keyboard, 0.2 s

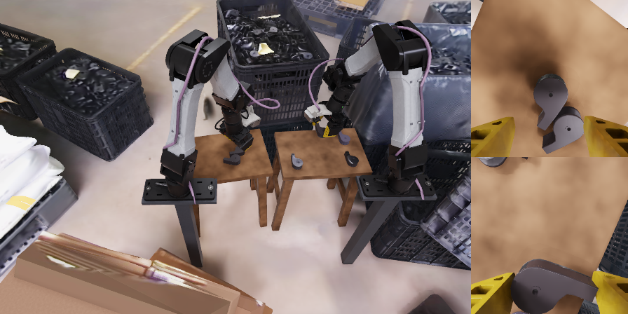R 310 864 836, -31 94 -14, -43 0 90, 63. L 6 868 773, 12 98 12, 69 1 -72, 55. Camera 1332, 0 78 63, 100 0 0

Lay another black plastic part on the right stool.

R> a1 f13 w1 x7 L> d3 f13 w2
